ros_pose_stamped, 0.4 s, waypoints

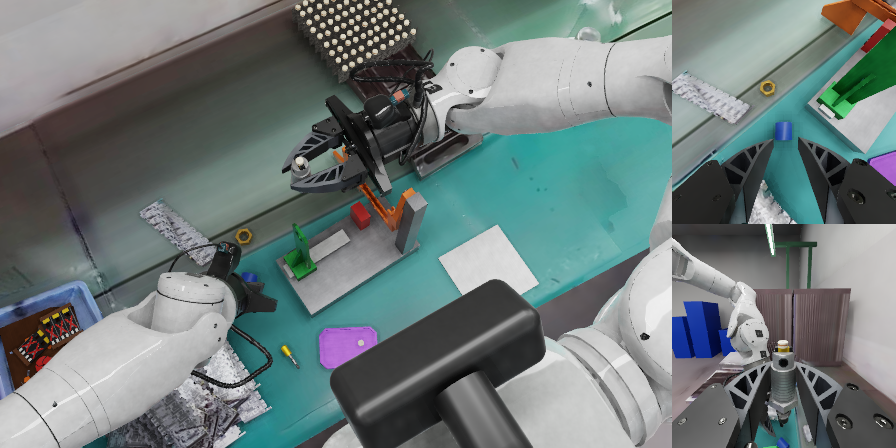R 374 -46 303, 0 100 1, 100 0 0, 24. L 354 79 66, 31 -29 -91, -65 -76 2, 39. Camera 37 84 1071, 31 -17 -93, -48 -88 0
right_pose: {position: {x: 0.3738, y: -0.0456, z: 0.3025}, orientation: {x: -0.501, y: -0.496, z: -0.502, w: 0.501}}
right_gripper: {position: 0.0238}
left_pose: {position: {x: 0.3538, y: 0.0795, z: 0.0656}, orientation: {x: 0.916, y: -0.338, z: 0.201, w: 0.084}}
left_gripper: {position: 0.0389}

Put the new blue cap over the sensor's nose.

right_pose: {position: {x: 0.3736, y: -0.0454, z: 0.3027}, orientation: {x: -0.501, y: -0.496, z: -0.501, w: 0.501}}
right_gripper: {position: 0.0000}
left_pose: {position: {x: 0.3641, y: 0.0732, z: 0.0199}, orientation: {x: 0.918, y: -0.334, z: 0.203, w: 0.074}}
left_gripper: {position: 0.0396}
